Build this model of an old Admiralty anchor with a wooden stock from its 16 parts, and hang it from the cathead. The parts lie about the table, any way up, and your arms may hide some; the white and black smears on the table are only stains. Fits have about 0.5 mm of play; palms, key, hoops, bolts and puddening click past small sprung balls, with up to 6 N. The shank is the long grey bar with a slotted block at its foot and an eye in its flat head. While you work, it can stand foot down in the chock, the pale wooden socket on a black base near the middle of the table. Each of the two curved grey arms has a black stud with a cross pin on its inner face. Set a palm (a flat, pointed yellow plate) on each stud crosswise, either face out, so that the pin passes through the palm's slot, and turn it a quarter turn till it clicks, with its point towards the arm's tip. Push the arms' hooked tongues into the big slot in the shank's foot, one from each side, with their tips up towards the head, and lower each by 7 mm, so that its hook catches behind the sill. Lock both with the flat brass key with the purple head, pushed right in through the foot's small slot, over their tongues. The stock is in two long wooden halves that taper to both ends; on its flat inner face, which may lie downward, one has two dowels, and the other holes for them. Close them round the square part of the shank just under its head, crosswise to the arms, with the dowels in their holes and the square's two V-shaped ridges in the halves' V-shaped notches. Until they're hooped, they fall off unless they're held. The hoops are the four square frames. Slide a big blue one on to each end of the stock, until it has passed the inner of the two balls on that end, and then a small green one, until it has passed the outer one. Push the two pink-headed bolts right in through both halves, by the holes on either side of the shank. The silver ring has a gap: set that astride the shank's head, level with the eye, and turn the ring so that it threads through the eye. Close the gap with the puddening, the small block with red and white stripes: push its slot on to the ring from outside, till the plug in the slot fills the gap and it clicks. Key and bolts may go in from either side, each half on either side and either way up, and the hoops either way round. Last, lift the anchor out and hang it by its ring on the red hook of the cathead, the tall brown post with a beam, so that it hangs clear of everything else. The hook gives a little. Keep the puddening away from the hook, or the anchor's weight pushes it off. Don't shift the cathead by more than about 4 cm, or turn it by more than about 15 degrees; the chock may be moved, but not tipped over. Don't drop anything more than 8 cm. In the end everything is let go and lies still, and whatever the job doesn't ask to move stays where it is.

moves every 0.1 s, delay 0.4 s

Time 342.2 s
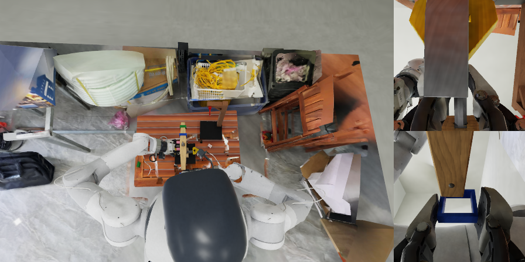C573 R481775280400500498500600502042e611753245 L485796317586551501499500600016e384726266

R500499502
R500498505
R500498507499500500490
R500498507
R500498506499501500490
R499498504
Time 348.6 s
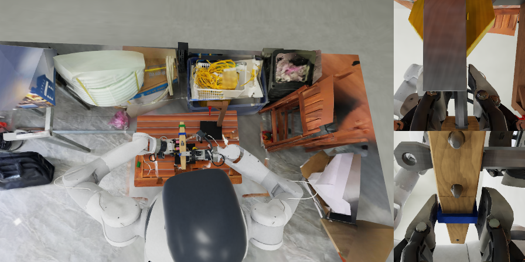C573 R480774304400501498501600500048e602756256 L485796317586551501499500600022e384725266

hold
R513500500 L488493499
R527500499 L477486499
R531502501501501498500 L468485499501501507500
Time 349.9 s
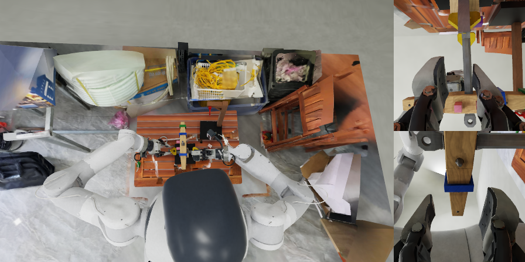C573 R493774305400504499504600501055e610750252 L463791314572570499504498600028e375712259

L481504495501501507500
L473508492501502510500
L467510490501503511500
L481505493501502506500
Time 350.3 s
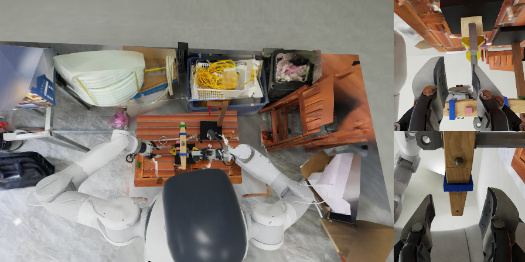C573 R493774305400504499504600501055e611750252 L450793311560580498507497600028e372707255

L481507493501501507500
L474512490501502511500
L469516488500502512500
L483509492500501507500
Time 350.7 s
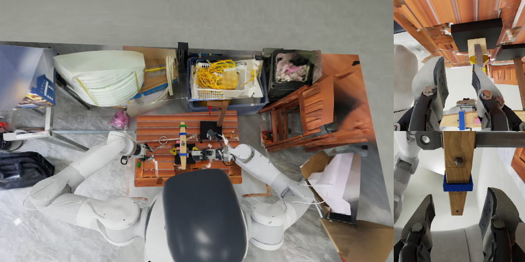C573 R494774305400504499504600501055e611750252 L440796309549587498511497599028e371704252

L483512492500502508500
L476517491501503511500
L475519489500502512500
L481518491500502511500
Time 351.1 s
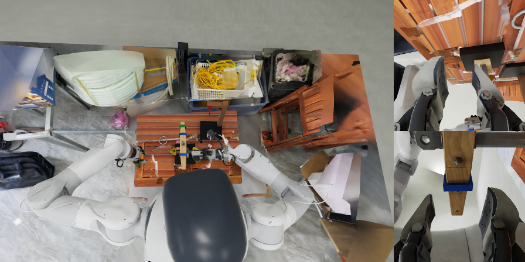C573 R494774305400504499504600501055e611750252 L429800306536593498513497599028e370702249

L488517493501502510500
L492515494500502508500
L494513495500502506500e502501508
L495510497500501505500e502499508
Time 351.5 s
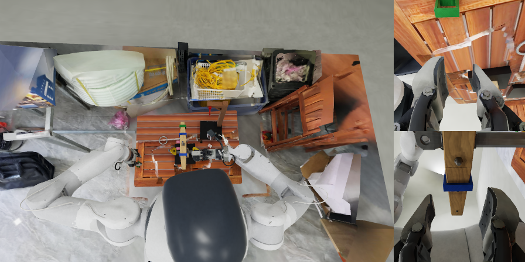C573 R494774305400504499504600501055e611750252 L419807303521598499517498599028e370702248

L495508499500501505500
L498507501501501504500
L499507500501501503500
L499507499500501503500
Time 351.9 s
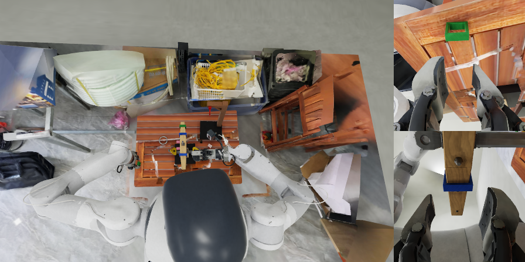C573 R494774305400504499504600501055e611750252 L416813301509600499520499598028e371704250

L499507499500501504500
L499507499500500504500
L501504498
L501502499
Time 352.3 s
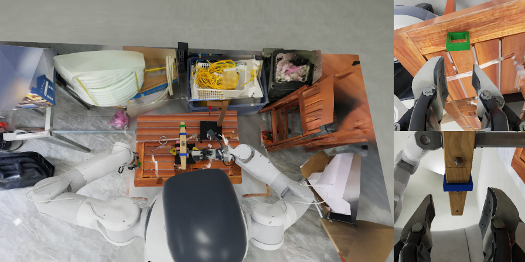C573 R494774305400504499504600501055e611750252 L414815301504600500521499598028e371705252

hold
hold
L500500500500500500523
L500500500500500500523
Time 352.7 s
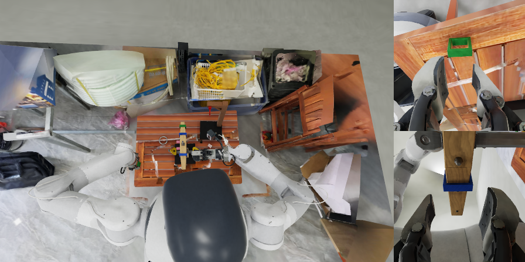C573 R494774305400504499504600501055e611750252 L414817301499600500522500598028e372706254

L500500500500500500515
hold
hold
hold
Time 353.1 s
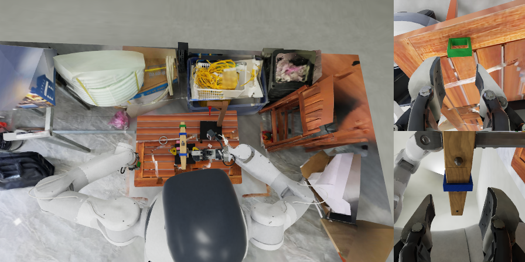C573 R494774305400504499504600501055e611750252 L414817301499600500522500598036e372706254

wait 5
L500511500500499499500
L501520500500498499500
L500521498
L500512498499499500500
L499510499
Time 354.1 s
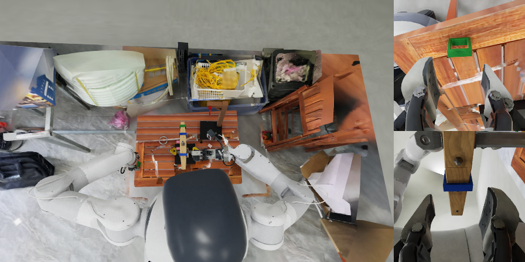C573 R494774305400504499504600501055e611750252 L414818301500600501521499598051e372707254

L500511500
L500511499
L500509499
L500508499
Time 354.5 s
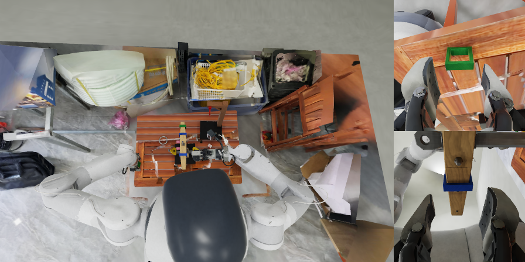C573 R494774305400504499504600501055e611750252 L414824301500600500519500598051e374710256

L500505499
L500505500
L500506500
L501506500
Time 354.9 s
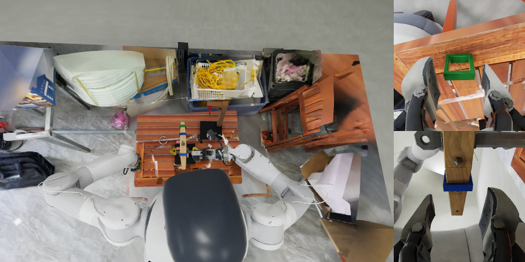C573 R494774305400504499504600501055e611750252 L414828301500600500519500598051e374712257

L500504499
L500501500
hold
hold
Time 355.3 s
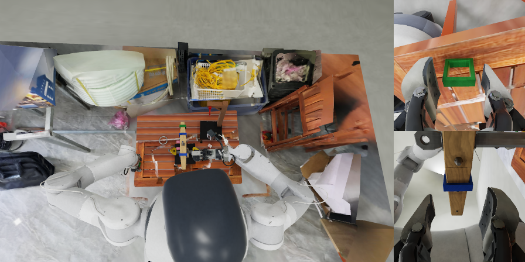C573 R494774305400504499504600501055e611750252 L414830301500600500519500598051e375713258

L500500500500500500466
L500500500500500500466
L500500500500500500478
L500500500500500500483
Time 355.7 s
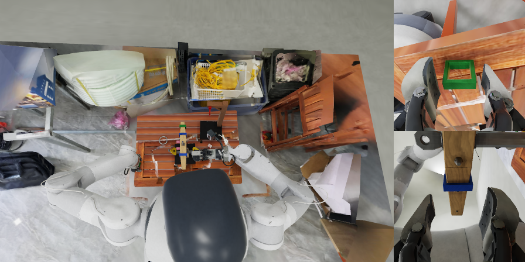C573 R494774305400504499504600501055e611750252 L414831301500600500519500598051e375713258

L500500500500500500483
L500500500500500500483
hold
hold
